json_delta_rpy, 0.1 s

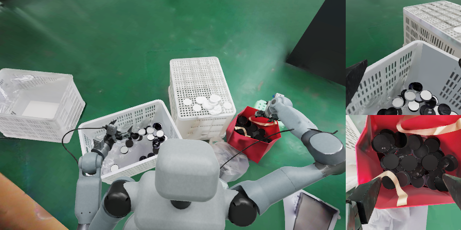R 577 -503 430, 33 -11 -94, -32 -95 0, 74. L 420 324 520, 92 -28 -28, -29 -96 1, 101. Camera -137 33 1496, 54 2 -84, 8 -100 2

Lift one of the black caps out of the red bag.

{"right": {"position": {"x": 1.9, "y": 0.1, "z": -5.2}, "rotation": {"roll": 0.0, "pitch": 0.3, "yaw": 1.7}}}
